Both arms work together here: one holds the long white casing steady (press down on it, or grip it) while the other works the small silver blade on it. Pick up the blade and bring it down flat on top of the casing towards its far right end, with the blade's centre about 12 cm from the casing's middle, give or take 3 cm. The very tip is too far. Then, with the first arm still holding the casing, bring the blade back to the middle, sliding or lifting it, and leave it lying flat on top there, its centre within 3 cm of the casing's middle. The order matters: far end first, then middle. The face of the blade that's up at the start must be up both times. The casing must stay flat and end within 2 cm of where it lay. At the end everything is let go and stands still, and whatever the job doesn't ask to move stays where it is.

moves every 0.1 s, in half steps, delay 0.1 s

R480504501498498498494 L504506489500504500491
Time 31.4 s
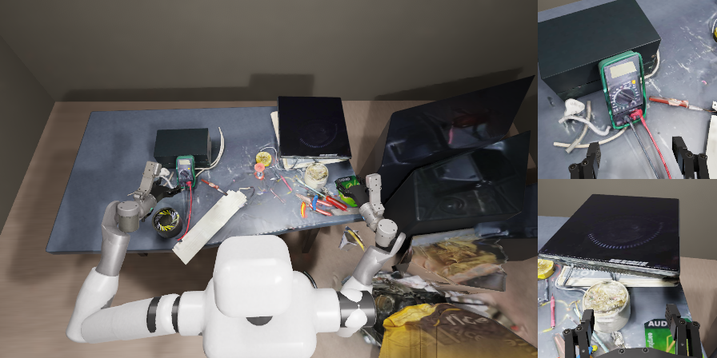C560 R577753393473529592596502528072e565776272 L412755388519561577597500475073e377741267

R458510505495496497493 L507512479498508500491
R424516509491490495488 L512522464496514503485e485462456
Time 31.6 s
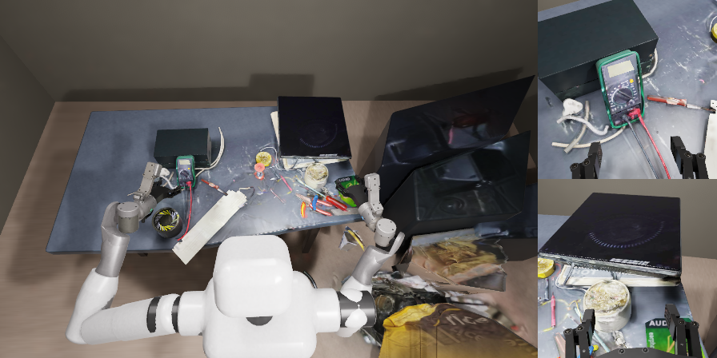C560 R575753393472530591596501528069e565776272 L413756387521561576596500473067e377741265

R404522508487488494492 L514526453496518503490e487456445
R390524510487486492488 L517536442495520505485
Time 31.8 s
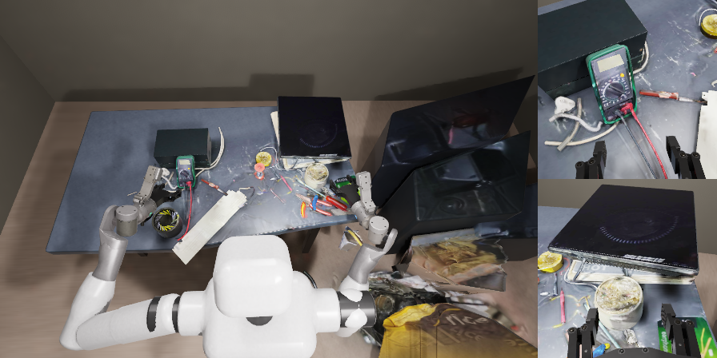C560 R568756394470534589595501531062e564776273 L415758383525561575595500468059e376738261

R384524511487484492492 L518540440494520503490
R384526511487484492488 L521540442494522501485
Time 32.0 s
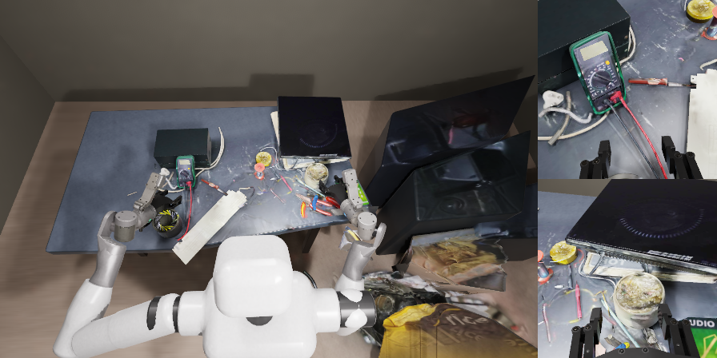C560 R557759395467540586594500535055e564776274 L417761377530563572592501460050e376736256

R387528513487486492492 L519538442496520503489e504478451
R387534513487486492488 L519540444496520503484e506476452
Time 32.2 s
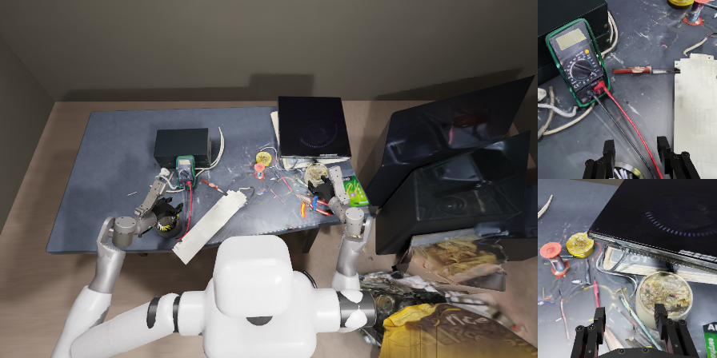C560 R546762396465545582592499540048e564776277 L419765372535564568588501453041e377734251

R384538511487484492491 L521544442494522503490
R388544510487484492488 L521544446494522503485
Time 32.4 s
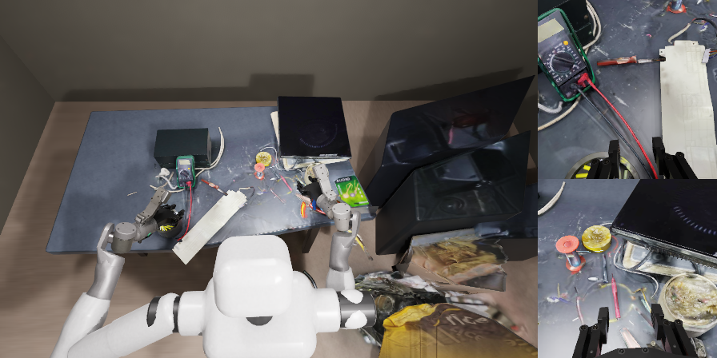C560 R535766397463550578590499544041e563776280 L421769366540565565584502446031e377732247

R390546510485486492492 L522544448494520501490
R394554511485486492488 L522548450494520501485
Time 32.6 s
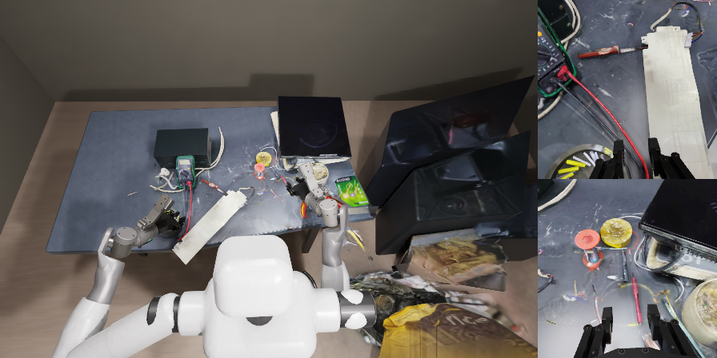C560 R525770398460555573588499548034e561776284 L424773361544567560580502440023e378731244

R398558511487484492491 L523550454494520503490
R414564508487486492488 L522552462494520503484
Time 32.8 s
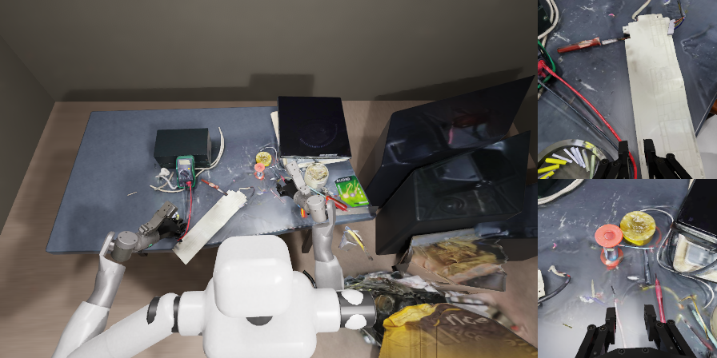C560 R515776399458560568585499553027e558776288 L426777357548568556575502434014e378729241

R426564506487488492492 L521552470494518501490
R446558507491492493495 L517546483496514501500
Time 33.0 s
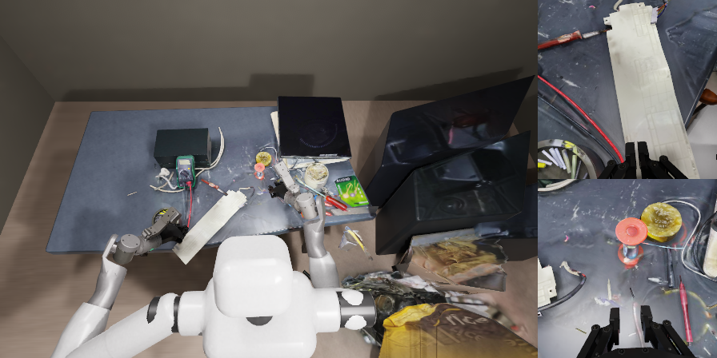C560 R507783399457565563583500556020e555775290 L428782353551569552570502429002e378728241

R460552505493492495500 L514540489496512501500
R476538502493494497500 L508528497498510502500
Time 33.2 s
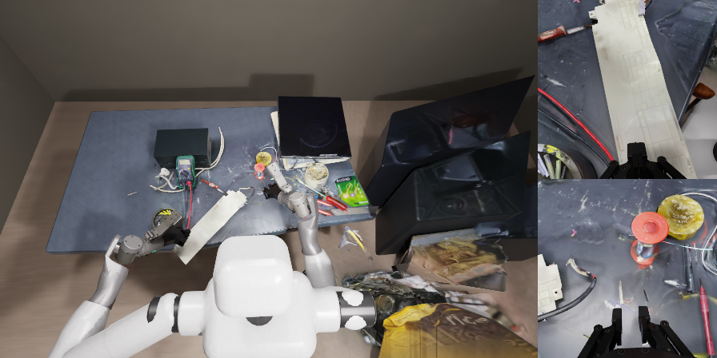C560 R502788400457567560581500559017e553775292 L430786352553569548567501425000e377726243

R486526502 L504518499498506502500
R492510501 L502510502
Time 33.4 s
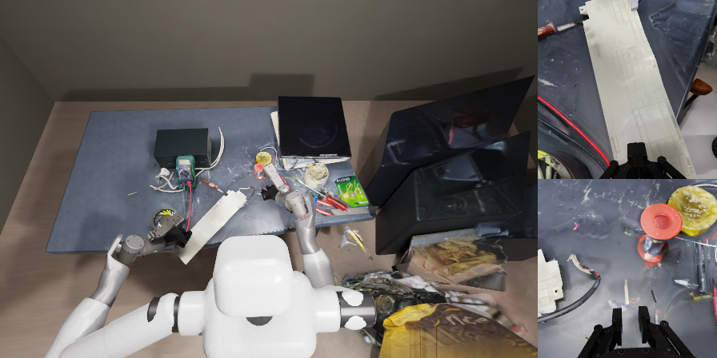C560 R500792400457569558580500560017e552775293 L431789351554570546564501423000e376726244

R496504499e507500503 L500504502
hold
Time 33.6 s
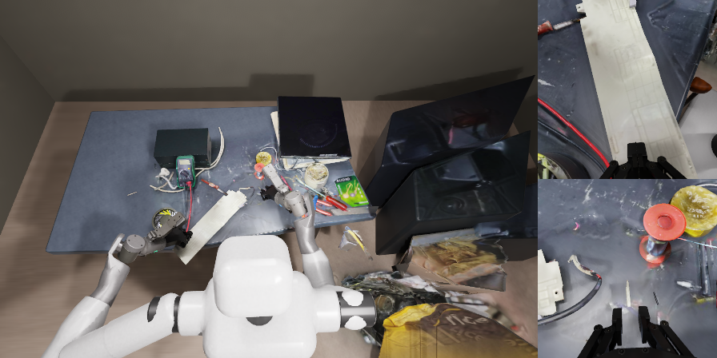C560 R499792400456569558580500560017e552774293 L431789352554570546564500423000e376725245

hold
hold
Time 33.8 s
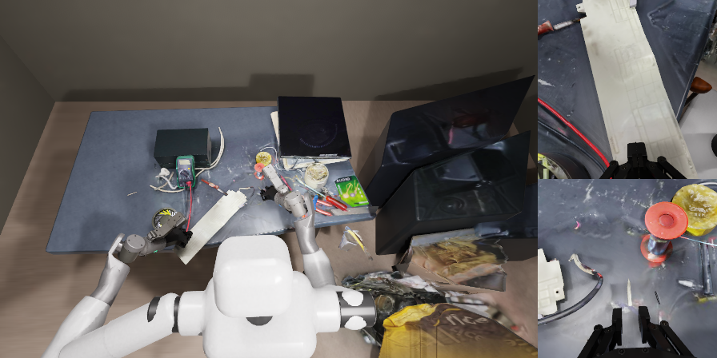C560 R499793400456569557580500560017e553774293 L431789352554570546564501423000e376725245

hold
R488512516498498498500 L506508501
R479526532495498497500 L511514504
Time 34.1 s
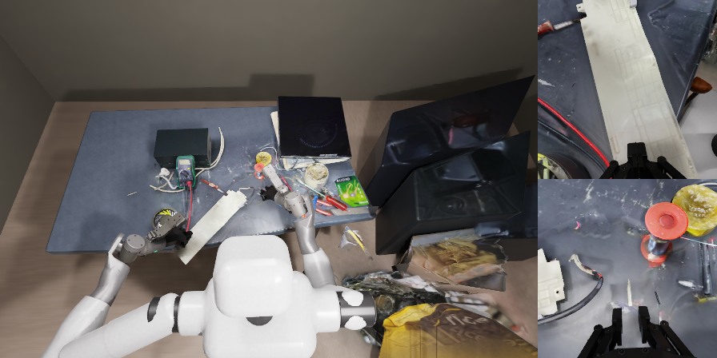C560 R499793401456570557580500560017e553774294 L431790352554570546564501423000e375725246

R477532532 L515520504
R480532524498500498500 L515522506
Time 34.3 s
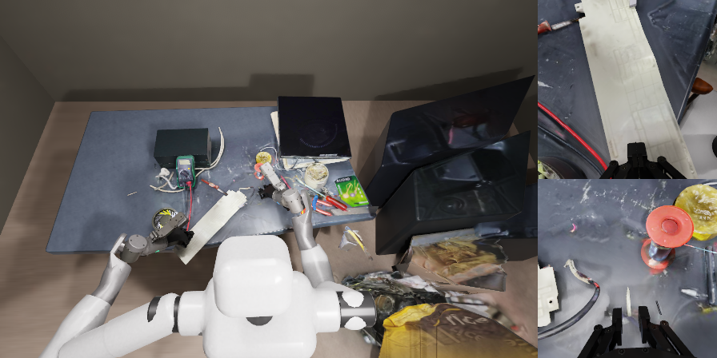C560 R497796404457571556579500561017e551773296 L432791352554570546564501423000e375725247

R490526512 L512520502
R497516505e507498507 L510516500
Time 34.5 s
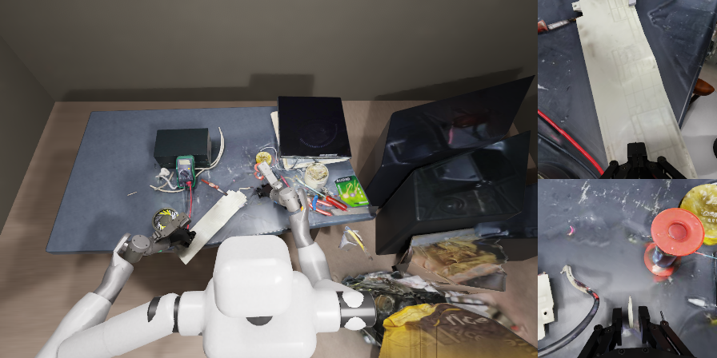C560 R495799406457572555579500561017e550773298 L434793353554570546564501423000e374724249

R500510502e515498506 L506512501
R502510502 L504510499
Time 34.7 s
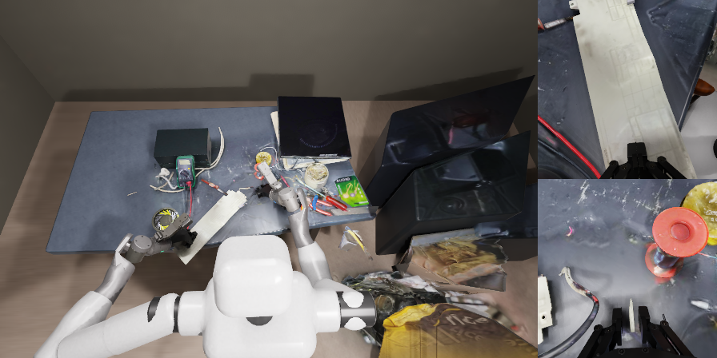C560 R495800406457571555580501561017e550773298 L435795353554570546564501423000e374724250

R500508500 L500508500
R500508500 L500506500
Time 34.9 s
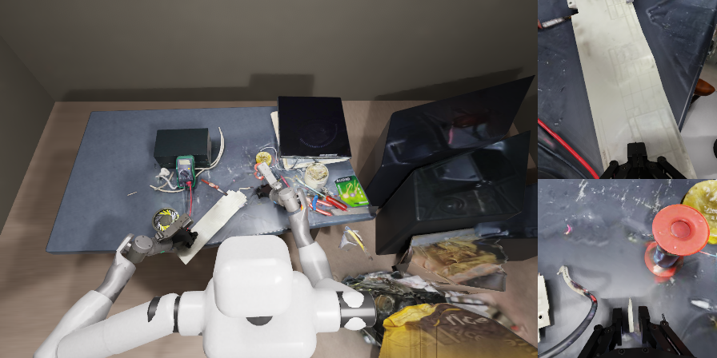C560 R495801406457571556579500561017e551773298 L435795353554570546564500423000e374724250

R500508500
R500508498
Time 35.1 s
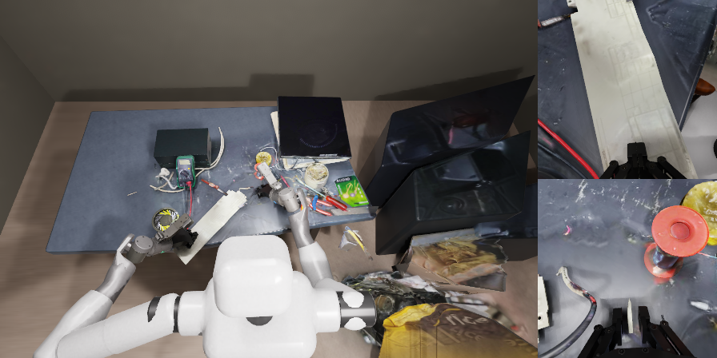C560 R495801407457571556579500561017e551773298 L435796353554570546564500423000e374724250

R502508498
R502508498
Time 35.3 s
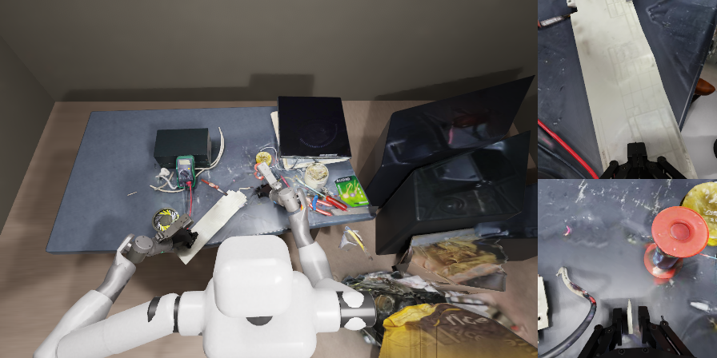C560 R495801407457571556579500561017e551773298 L435796353554570546564501423000e374724250

R502508498
R502508498
R502508498
R501506496
R501506496
R502506498
R502506498
R502506498
R502506498
R500506498498500498493
R498508500498500498493
R498506498498500500493
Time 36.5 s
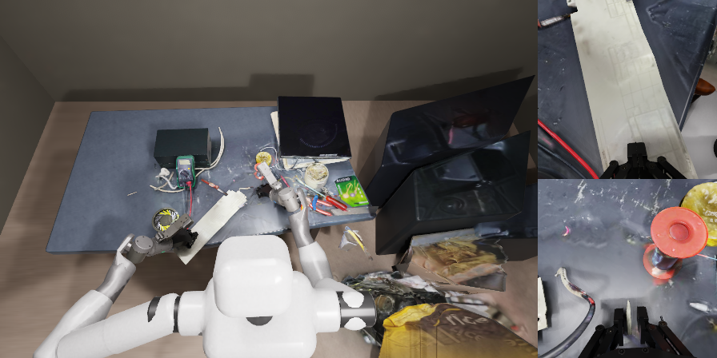C560 R495801407458571556579499561012e551773298 L435796353554570546564501423000e374724250

R497506496
R497504496
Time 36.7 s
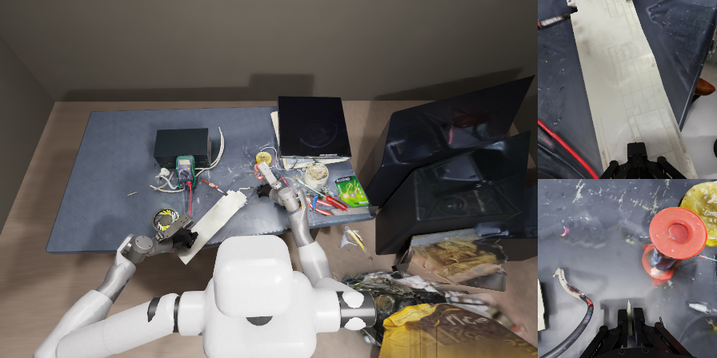C560 R495801407458571556579499561006e551772299 L435796353554570546564501423000e374724250

R497504496
R497504496
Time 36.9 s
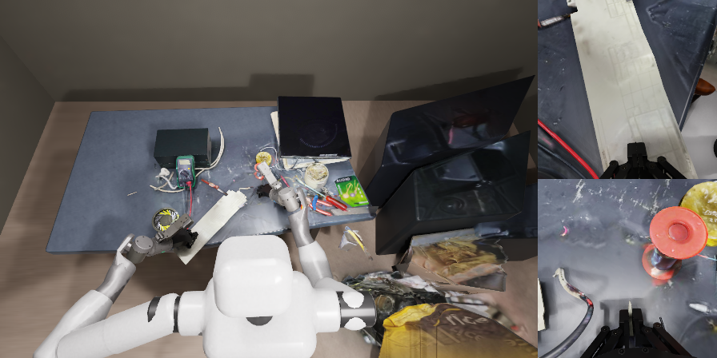C560 R495801407458571556579499561004e551772299 L435796353554570546564501423000e374724251

R497504496
R497494494 L500502500
R499484494 L500504500
R509462482e527498504 L500504500
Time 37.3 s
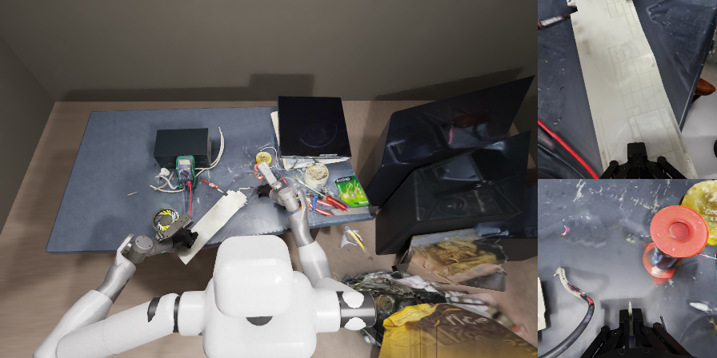C560 R495801407458572555580500561004e551772299 L435796353554570546564501423000e374724251

R518440477e537500502 L500504500
R519444483
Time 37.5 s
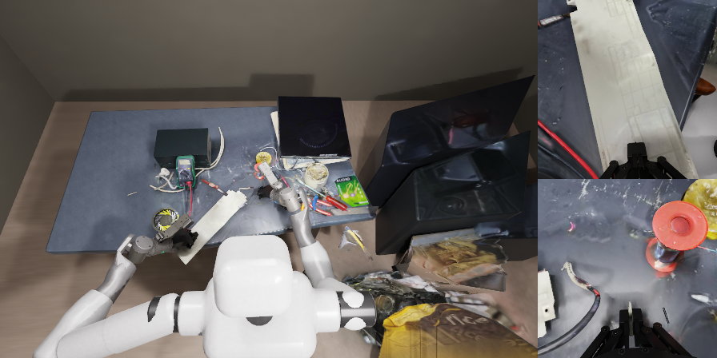C560 R496798404457573554580502561004e553773299 L435797353554570546564501423000e373724251

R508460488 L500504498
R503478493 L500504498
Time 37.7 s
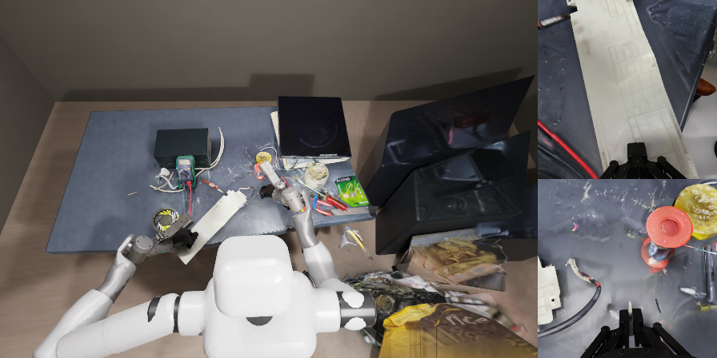C560 R498794402458572555579500561004e555773298 L435797353555570546564501423000e373724251

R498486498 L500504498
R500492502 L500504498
